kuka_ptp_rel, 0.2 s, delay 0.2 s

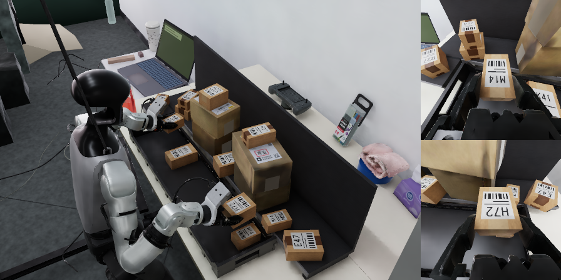R joints 0 -37 -33 -45 56 69 -6, 278 -241 118, 89 8 -46, 9 -100 1, 60. L joints -5 41 13 -40 -72 53 50, 296 247 104, 86 20 -46, 23 -97 0, 44. Camera -117 -874 994, 35 69 -64, 89 -46 -1

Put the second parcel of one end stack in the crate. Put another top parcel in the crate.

R: PTP_REL {A1 1.33, A2 1.38, A3 4.80, A4 0.87, A5 -4.30, A6 -4.00, A7 -0.32}
R: GRIP(49.4)
L: PTP_REL {A1 1.24, A2 -0.12, A3 -2.17, A4 1.74, A5 3.57, A6 -2.89, A7 -3.79}
L: GRIP(33.3)
